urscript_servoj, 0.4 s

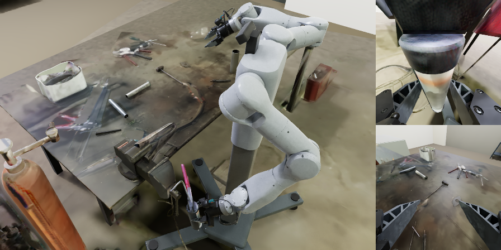R joints 13 33 -13 -119 65 33 31, 360 -396 214, 75 31 -59, 39 -92 1, 82. L joints -33 91 79 -89 -29 -20 -4, 104 323 -201, 75 28 -59, 46 -87 16, 48. Camera -146 913 963, 30 -65 -70, -91 -42 0
servoj([0.2210, 0.5700, -0.2266, -2.0807, 1.1309, 0.5747, 0.5430]) # right
rq_move(2) # right
servoj([-0.5720, 1.5800, 1.3839, -1.5561, -0.5062, -0.3469, -0.0729]) # left
rq_move(106) # left

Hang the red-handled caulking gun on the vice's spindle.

servoj([-0.6500, 1.6024, 1.3916, -1.4864, -0.4630, -0.3602, -0.0096]) # left
rq_move(238) # left
